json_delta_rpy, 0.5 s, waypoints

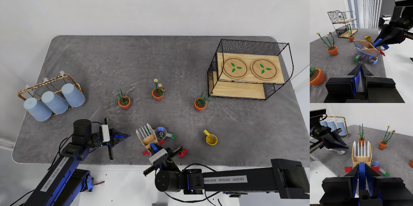R 138 13 129, 75 49 -45, 55 -84 0, 14. L 184 126 121, 24 -90 -36, -97 -24 -6, 0. Camera -7 2 887, 41 1 -91, 1 -100 -1

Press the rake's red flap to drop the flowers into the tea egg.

{"right": {"position": {"x": -0.2, "y": 0.2, "z": -0.1}, "rotation": {"roll": 0.0, "pitch": 0.0, "yaw": 0.1}, "grip": 0.00}, "left": {"position": {"x": -58.1, "y": -27.8, "z": -5.2}, "rotation": {"roll": 4.0, "pitch": 3.7, "yaw": -6.1}}}
